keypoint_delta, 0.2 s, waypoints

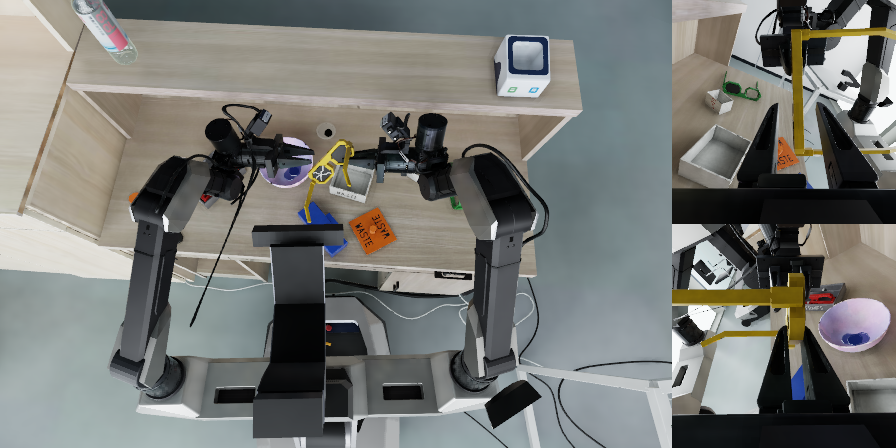R 22 745 387, -99 8 9, 12 47 87, 10. L -75 756 397, 99 -10 -9, -13 -46 -88, 30. Camera 1002, -1 95 30, 100 1 0

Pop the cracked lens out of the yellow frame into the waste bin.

R501501499500504509498495492 L524497495499502493501506501
